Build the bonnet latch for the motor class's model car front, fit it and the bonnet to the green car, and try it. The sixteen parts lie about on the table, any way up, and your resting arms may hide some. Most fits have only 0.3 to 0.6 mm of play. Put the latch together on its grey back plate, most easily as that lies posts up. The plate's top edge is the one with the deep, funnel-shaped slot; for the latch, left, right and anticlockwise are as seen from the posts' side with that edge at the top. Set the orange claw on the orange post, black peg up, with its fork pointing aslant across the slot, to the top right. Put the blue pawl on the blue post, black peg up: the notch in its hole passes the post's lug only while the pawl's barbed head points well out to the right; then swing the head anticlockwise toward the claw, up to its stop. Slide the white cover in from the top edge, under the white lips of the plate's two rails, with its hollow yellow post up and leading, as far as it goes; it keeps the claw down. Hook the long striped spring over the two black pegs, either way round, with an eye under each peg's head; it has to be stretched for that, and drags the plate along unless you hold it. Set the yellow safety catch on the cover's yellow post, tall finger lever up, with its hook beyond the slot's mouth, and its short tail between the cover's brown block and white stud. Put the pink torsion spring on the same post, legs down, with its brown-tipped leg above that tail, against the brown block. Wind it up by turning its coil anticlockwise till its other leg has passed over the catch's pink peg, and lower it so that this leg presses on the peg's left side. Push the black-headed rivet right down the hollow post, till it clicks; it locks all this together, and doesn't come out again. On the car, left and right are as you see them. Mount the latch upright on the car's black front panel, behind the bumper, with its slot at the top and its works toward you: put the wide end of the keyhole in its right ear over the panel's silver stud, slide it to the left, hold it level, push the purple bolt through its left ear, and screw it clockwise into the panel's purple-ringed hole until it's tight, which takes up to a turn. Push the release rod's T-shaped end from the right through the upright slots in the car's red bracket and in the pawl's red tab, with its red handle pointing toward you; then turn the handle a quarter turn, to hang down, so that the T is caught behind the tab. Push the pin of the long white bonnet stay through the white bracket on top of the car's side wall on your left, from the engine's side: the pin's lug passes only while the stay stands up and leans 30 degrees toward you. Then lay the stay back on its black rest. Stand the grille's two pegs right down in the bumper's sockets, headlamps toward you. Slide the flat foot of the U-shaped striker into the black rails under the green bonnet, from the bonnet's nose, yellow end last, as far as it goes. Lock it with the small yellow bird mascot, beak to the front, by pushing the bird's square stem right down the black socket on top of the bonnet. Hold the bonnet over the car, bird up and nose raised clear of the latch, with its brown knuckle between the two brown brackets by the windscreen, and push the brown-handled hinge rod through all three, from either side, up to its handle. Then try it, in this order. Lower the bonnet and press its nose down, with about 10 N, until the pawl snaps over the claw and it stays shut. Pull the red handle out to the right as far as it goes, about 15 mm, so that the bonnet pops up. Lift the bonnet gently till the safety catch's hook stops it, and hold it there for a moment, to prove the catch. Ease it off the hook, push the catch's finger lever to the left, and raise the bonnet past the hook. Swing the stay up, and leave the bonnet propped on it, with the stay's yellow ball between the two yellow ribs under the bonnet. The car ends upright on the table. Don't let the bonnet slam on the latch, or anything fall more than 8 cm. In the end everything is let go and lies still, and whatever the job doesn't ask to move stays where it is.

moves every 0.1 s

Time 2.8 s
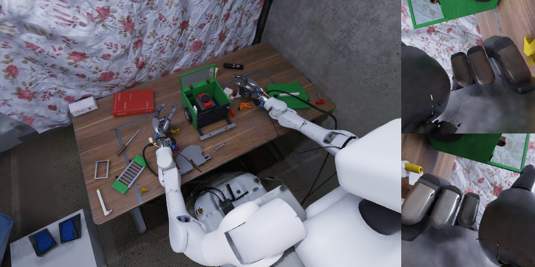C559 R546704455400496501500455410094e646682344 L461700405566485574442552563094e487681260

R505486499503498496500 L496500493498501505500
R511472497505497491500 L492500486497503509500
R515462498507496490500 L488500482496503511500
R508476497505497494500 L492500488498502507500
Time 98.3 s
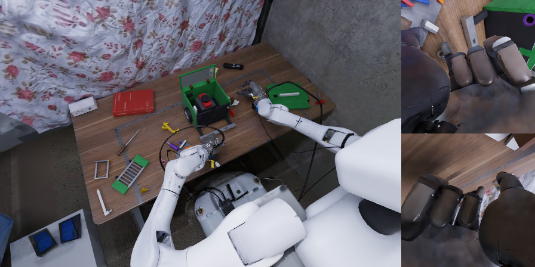C559 R559726460445575537445500417030e644681347 L505729359457586527553500585031e466659246

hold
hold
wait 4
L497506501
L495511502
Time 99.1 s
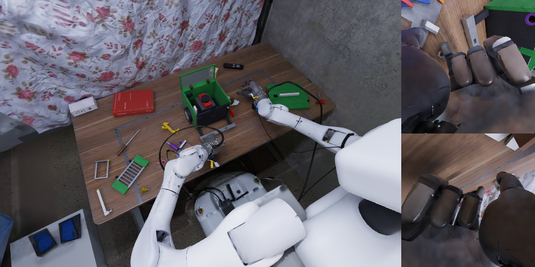C559 R559726460445575537445500417030e644681347 L505731359458587527554500584031e466659246

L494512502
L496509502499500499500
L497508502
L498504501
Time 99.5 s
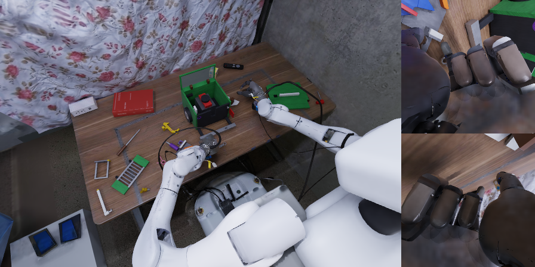C559 R559726460445575537445500417030e644681347 L503734359459587526554500584031e467660247

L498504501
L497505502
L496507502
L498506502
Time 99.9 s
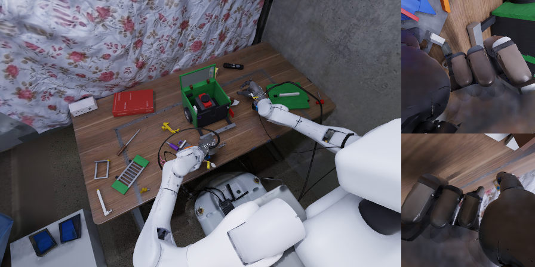C559 R559726460445575537445500417030e644681347 L502737360459587526554500584031e467661247

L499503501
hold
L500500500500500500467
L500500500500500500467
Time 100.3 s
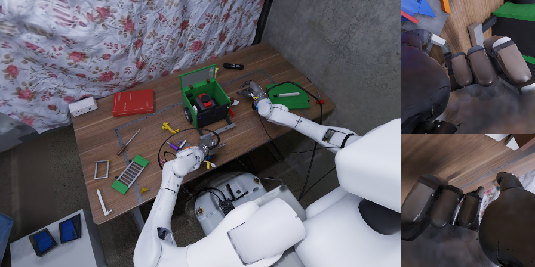C559 R559726460445575537445500417030e644681347 L502737360459587526554500584020e467661248

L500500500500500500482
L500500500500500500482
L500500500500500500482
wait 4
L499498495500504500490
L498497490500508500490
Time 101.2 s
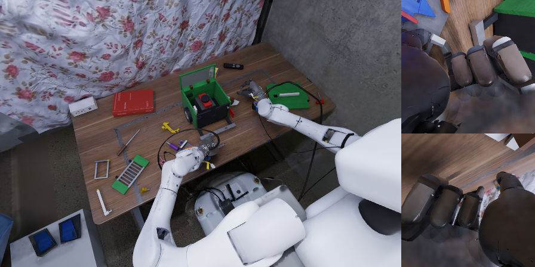C559 R559726460445575537445500417030e644681347 L503737359460588527556500583020e467661248

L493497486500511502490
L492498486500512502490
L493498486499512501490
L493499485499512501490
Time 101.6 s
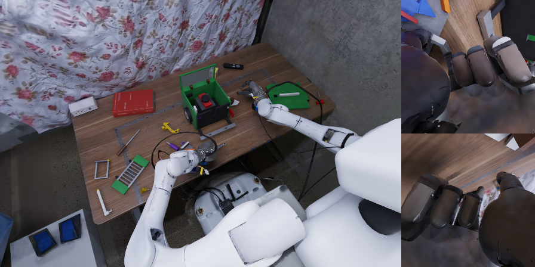C559 R559726460445575537445500417030e644681347 L502737352465588534571501571020e463655247

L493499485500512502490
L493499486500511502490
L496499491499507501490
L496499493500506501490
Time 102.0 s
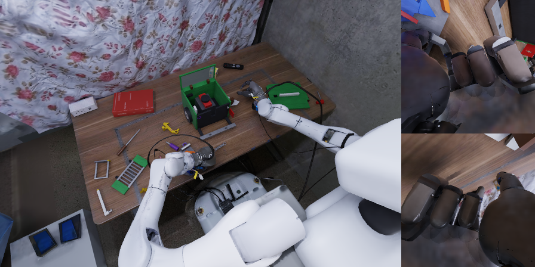C559 R559726460445575537445500417030e644681347 L500737347469588537579502561020e461651246

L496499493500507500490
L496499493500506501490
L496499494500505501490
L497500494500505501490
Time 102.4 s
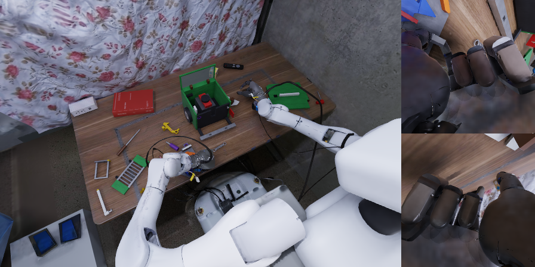C559 R559726460445575537445500417030e644681347 L499737344472588540585503553020e460649246

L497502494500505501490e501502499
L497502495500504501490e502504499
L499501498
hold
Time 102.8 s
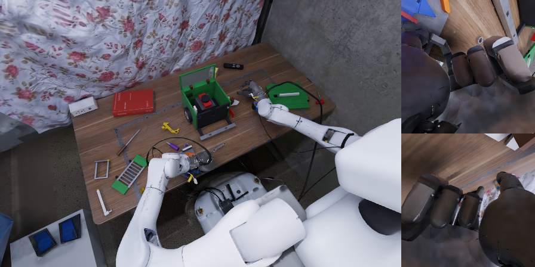C559 R559726460445575537445500417030e644681347 L499737343473587541587503549020e461649246

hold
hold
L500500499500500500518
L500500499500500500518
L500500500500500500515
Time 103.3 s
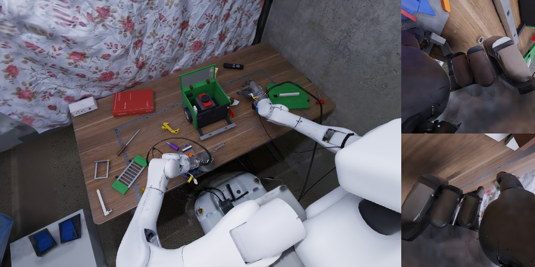C559 R559726460445575537445500417030e644681347 L499737342474587541587503549031e461649246

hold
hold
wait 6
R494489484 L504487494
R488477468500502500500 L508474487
